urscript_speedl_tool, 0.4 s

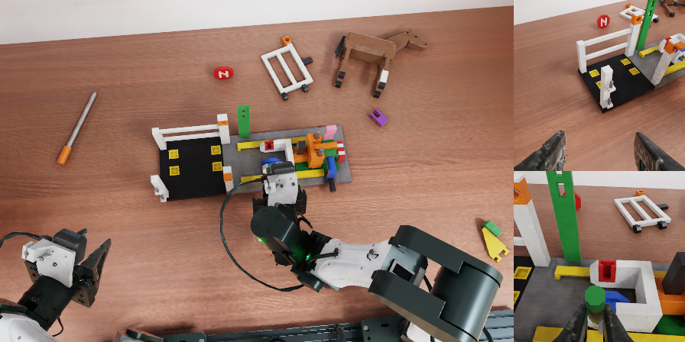R 41 811 280, -15 34 93, 99 0 16, 9. L -256 692 121, 33 45 83, 93 -1 -37, 40. Camera 910, 1 94 33, 100 -1 0

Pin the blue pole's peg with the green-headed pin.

speedl(in_tool([-0.014, -0.001, 0.012, 0.01, 0.00, 0.01]), a=5) # right
rq_move(255) # right
speedl(in_tool([0.000, 0.000, 0.000, 0.00, 0.00, 0.00]), a=5) # left
rq_move(150) # left
